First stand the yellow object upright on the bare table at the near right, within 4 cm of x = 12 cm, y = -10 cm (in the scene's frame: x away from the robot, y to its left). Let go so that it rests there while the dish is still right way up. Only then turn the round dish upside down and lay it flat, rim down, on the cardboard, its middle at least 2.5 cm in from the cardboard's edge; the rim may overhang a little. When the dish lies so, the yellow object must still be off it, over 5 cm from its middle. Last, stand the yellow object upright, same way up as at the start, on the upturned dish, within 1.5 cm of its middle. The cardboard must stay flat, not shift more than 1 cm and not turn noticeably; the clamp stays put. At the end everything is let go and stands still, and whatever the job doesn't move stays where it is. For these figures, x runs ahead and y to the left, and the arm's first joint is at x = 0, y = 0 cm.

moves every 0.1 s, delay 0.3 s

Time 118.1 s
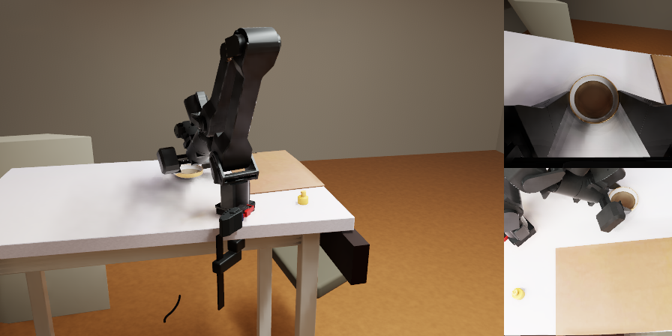C519 R458605554464567565588500548073

R499491500
R500497500
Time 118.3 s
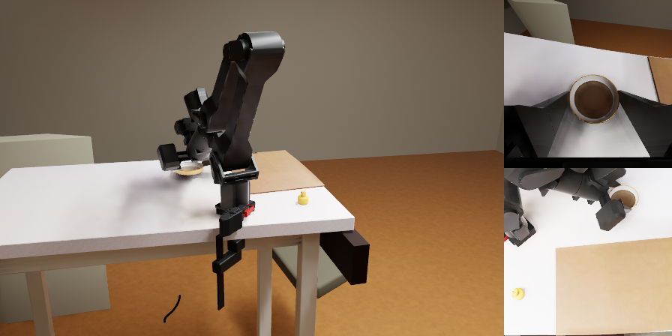C519 R458604554465567565588500548073

hold
hold
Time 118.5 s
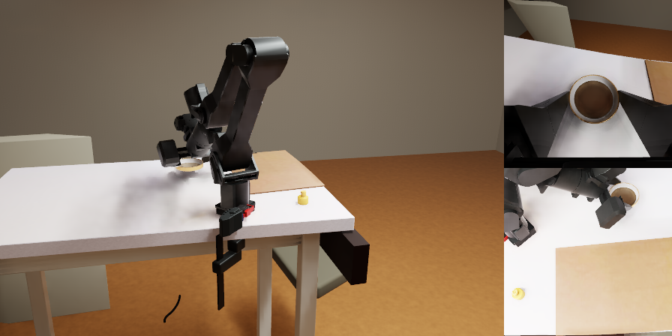C519 R458601554465567565588500548073

hold
hold
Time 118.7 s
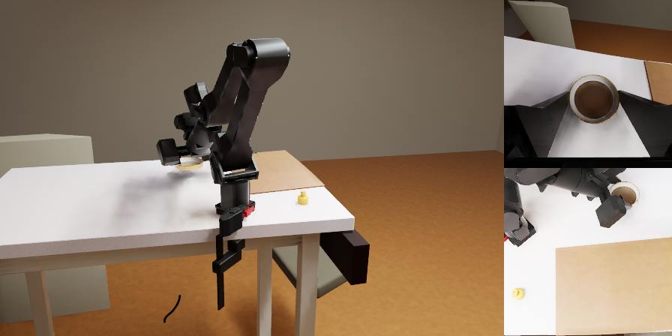C519 R458601554465567565588500548073

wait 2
R505500497495502498500
R511499494490503495500
R509498496492502496500
R508498495492502496500
R510498494489503495500
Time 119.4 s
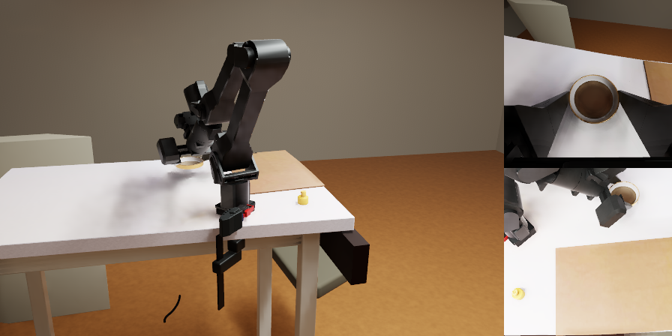C519 R460601553468573561589500546073

R508498496492502496500
R509499495492502496500
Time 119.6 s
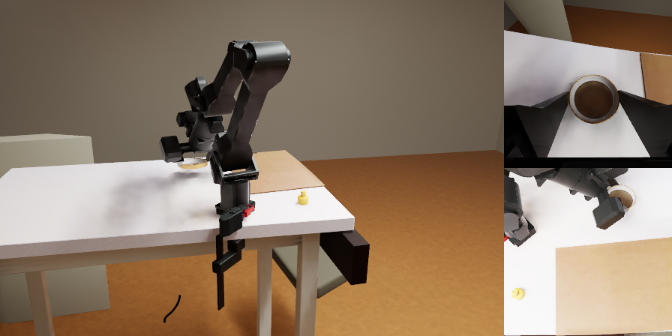C519 R461600552470576558589501545073

R512499493489504494500
R509498496492503496500
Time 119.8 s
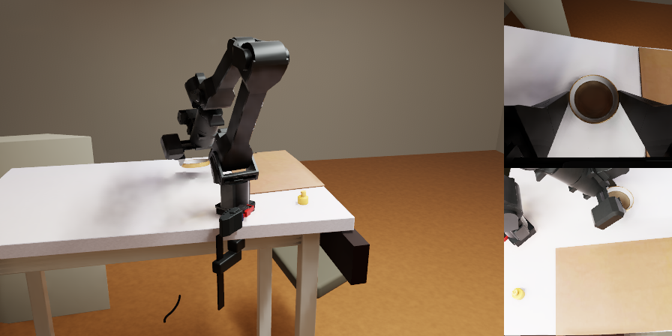C519 R463600551474580554590501543073

R509499495491503496500
R511499494489504495500
